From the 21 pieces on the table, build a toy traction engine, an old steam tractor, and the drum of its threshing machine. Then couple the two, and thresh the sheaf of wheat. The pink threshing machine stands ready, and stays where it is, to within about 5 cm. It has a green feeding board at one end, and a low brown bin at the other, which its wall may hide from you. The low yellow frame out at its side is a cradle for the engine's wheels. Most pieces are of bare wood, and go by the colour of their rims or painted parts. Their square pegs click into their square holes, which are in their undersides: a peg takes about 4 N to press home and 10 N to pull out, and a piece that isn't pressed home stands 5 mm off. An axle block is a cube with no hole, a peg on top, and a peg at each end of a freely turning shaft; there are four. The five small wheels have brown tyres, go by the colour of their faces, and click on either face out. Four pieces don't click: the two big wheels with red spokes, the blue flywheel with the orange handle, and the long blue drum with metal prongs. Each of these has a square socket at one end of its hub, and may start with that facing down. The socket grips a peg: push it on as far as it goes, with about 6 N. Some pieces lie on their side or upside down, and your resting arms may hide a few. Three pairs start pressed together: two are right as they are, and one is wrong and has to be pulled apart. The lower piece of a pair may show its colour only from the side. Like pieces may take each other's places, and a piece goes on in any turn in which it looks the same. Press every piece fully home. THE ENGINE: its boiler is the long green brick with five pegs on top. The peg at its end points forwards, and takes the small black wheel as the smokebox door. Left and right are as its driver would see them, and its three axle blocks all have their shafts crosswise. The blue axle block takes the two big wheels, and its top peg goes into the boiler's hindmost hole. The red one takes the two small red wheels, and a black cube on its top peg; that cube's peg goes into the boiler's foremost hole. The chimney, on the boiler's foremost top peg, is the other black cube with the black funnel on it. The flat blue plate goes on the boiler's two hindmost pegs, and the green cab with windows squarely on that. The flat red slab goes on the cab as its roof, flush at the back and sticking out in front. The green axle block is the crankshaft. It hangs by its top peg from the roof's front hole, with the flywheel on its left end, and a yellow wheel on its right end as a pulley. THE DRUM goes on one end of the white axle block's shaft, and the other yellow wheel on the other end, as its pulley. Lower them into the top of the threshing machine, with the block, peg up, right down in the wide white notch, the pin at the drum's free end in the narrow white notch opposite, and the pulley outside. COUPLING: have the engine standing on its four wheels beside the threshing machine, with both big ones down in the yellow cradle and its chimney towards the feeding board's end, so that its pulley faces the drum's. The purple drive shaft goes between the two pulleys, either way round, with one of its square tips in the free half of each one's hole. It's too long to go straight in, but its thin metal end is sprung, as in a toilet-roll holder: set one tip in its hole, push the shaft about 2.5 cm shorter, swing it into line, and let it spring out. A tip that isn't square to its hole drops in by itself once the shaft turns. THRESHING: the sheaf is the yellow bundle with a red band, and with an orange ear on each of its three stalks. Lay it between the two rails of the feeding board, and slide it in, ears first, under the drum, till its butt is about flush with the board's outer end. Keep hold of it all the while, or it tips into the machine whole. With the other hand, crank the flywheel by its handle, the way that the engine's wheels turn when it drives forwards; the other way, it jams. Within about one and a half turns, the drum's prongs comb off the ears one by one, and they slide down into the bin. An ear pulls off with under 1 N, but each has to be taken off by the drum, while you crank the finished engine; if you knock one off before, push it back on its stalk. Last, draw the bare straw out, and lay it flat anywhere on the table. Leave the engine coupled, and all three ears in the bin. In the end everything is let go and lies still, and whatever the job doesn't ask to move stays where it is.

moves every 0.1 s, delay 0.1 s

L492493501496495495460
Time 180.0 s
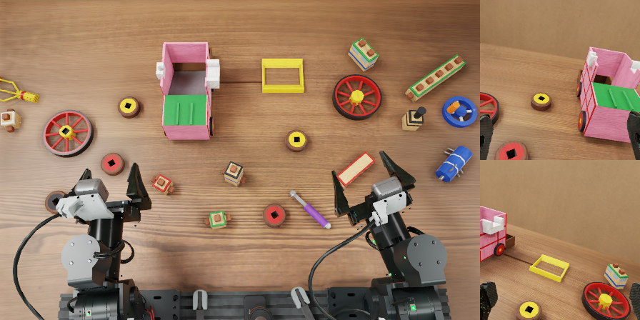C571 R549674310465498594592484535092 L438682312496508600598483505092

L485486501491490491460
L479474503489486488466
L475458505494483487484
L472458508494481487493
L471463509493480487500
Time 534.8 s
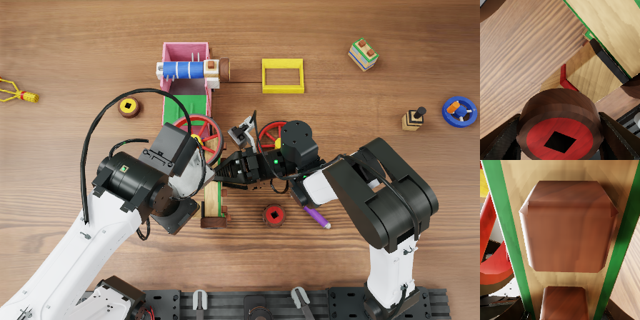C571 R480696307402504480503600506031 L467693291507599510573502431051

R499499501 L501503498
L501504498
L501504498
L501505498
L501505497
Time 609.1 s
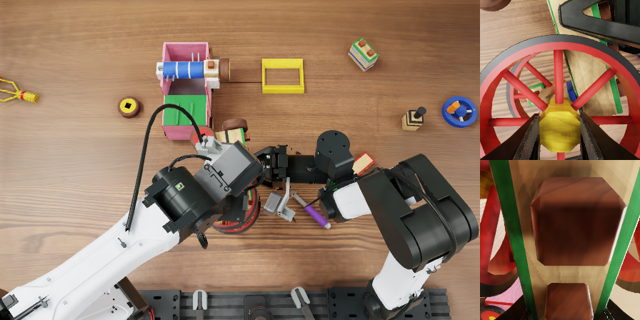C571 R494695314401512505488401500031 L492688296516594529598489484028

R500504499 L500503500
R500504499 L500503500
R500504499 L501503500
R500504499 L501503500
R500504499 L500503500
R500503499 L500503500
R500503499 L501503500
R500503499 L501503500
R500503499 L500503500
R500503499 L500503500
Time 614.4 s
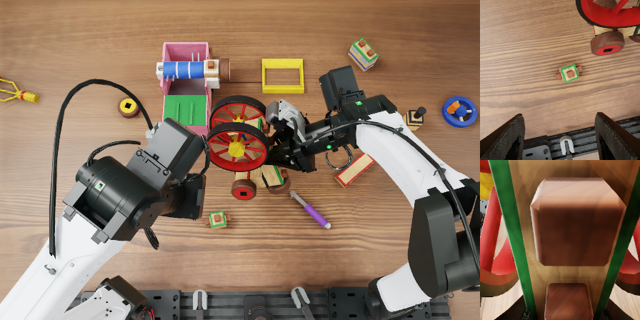C571 R507689316414550486510543590031 L475670294515595528598490484050

R504496503496502498490
R502498502
R502499500
hold
hold
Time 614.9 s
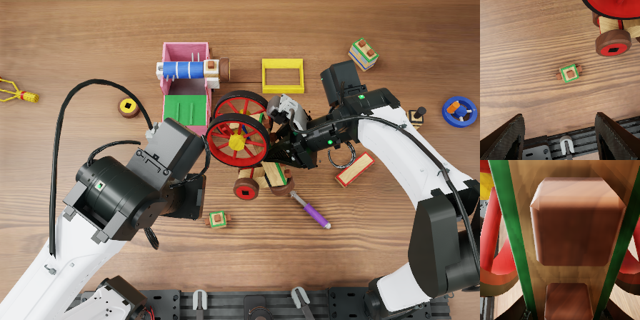C571 R508687317416552486517549586031 L475670294515595528598490484050

hold
hold
hold
R502499499493502497490
R504498498486506493490
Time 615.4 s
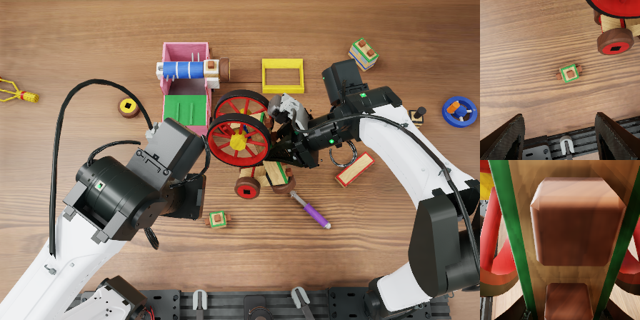C571 R508687317416553486516548586031 L475670294515595528598490484050

R506498499482509489490
R507500500481511487490
R508503500480512484490
R509505500480512483490
R509506500481512481490
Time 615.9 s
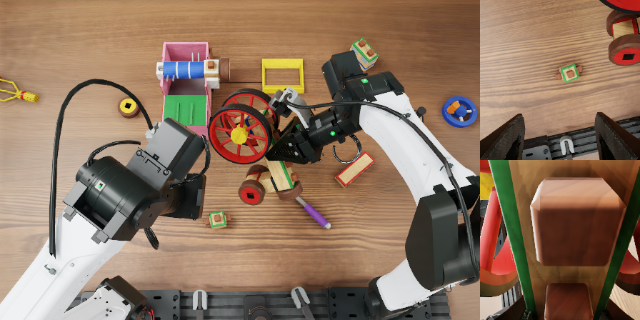C571 R510684316421559481530564571031 L475670294515595528598490484050

R510507500482512481490
R511508501482513479490
R512509501483513478490
R512511502484513477490
R513512501485512477490
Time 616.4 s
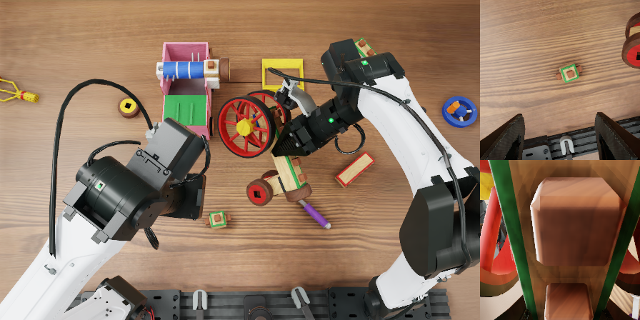C571 R514684316432569477554569549031 L475670294515595528598490484050

R513513502486512475490
R514514503487512474490
R515516505489512473490
R517517506490513472490
R518518508492513471490
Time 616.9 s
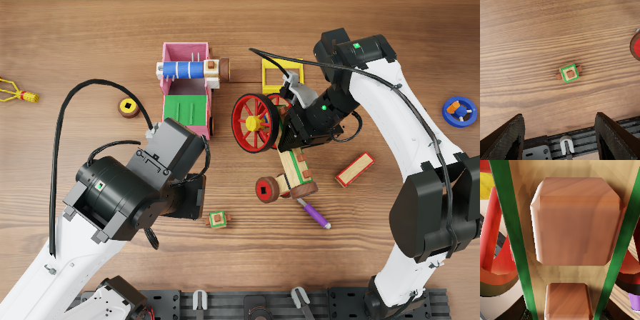C571 R519686319447580473576559528031 L475670294515595528598490484050

R519519510494513470490
R519521512496513469490
R520522514498513468490
R521524518500513468490
R522526521502513467490
